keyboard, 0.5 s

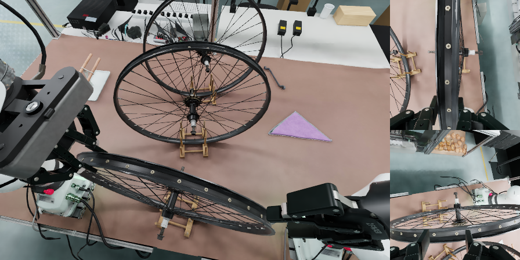R 136 308 14, -63 77 1, -73 -61 31, 54. L -191 325 118, 22 97 -5, -27 1 -96, 30. Camera 839, 0 87 49, 100 0 0

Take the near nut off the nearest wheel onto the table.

R> a49 f32 s39 i5 l1 L> x30
